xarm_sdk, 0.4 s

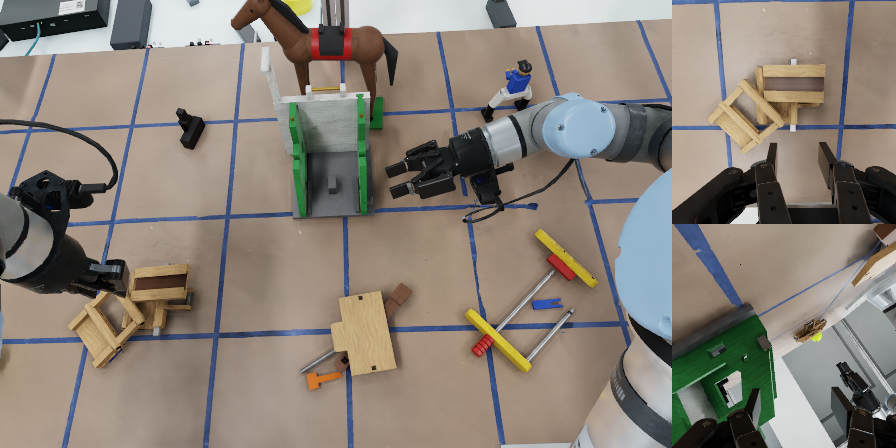R 550 -91 117, -19 94 -28, -86 -2 50, 65. L 350 344 193, 0 0 -100, 1 -100 0, 39. Camera 175 -20 791, 40 4 -91, -2 -100 -5
right.set_servo_cartesian([550.3, -90.7, 117.1, 119.2, 54.7, -144.1])
right.set_gripper_position(635)
left.set_servo_cartesian([349.6, 344.4, 193.3, 179.9, -0.1, 0.4])
left.set_gripper_position(379)

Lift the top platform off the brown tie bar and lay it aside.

right.set_servo_cartesian([453.3, -93.8, 146.8, 122.6, 38.7, -135.8])
right.set_gripper_position(639)
left.set_servo_cartesian([349.8, 344.2, 193.3, 179.9, -0.1, 0.4])
left.set_gripper_position(383)
